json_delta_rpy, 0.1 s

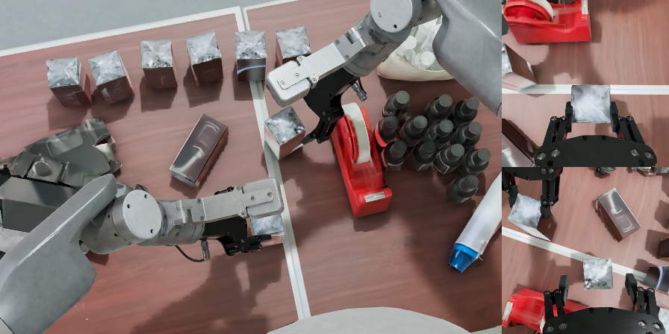R 437 -81 155, -20 53 -82, 93 36 0, 69. L 303 2 121, 1 -64 -77, -100 -2 0, 42. Camera 138 40 1253, 21 -4 -98, -18 -98 0

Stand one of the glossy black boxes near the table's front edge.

{"right": {"position": {"x": 1.7, "y": 2.3, "z": -12.8}, "rotation": {"roll": 0.1, "pitch": -0.1, "yaw": -0.1}}, "left": {"position": {"x": 0.1, "y": 0.2, "z": -3.8}, "grip": 0.00}}
